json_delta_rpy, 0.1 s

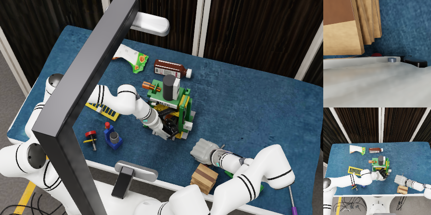R 335 -212 10, -16 -21 -96, 37 89 -26, 17, tips -14 81 138, -25 116 136, -27 81 80, -45 84 77, -63 89 72. L 446 -56 135, 89 -44 -13, -15 -1 -99, 17, tips 11 83 137, 24 119 137, 30 85 81, 49 88 78, 67 93 74. Camera -295 -242 1502, 47 16 -87, 31 -95 0

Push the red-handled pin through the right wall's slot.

{"right": {"position": {"x": 1.0, "y": -0.1, "z": 1.9}, "grip": 0.00}, "left": {"grip": 0.00}}
